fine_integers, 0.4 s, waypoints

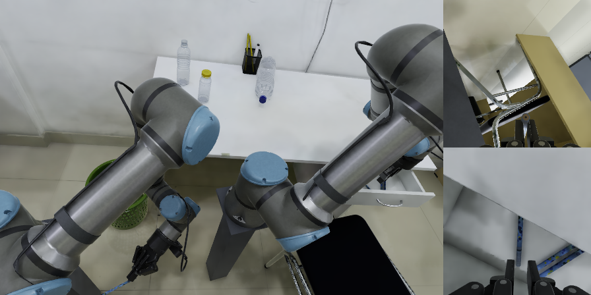R 6 -896 699, 0 1 -100, 20 -98 -1, 16. L -52 80 468, -52 75 -42, -84 -35 41, 7. Camera -332 0 1478, 58 -29 -76, -28 -95 15
555,-89627,69880,-31168,-3208,-33,1582,-5190,7996,46813,-18414,16128,15161,660

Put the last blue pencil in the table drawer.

552,-89616,69862,-31159,-3223,-37,1595,-16035,12879,62409,-19524,13634,18879,0
